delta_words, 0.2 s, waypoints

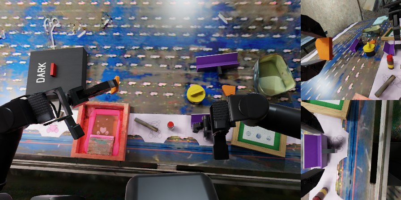R 165 920 141, -1 100 0, -100 -1 -1, 84. L -202 740 284, 72 49 49, -58 81 4, 53. Camera 1015, -8 95 29, 100 8 0

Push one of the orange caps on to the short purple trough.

R down 6 near 1 tipaway 0 close 40 L right 0 close 41
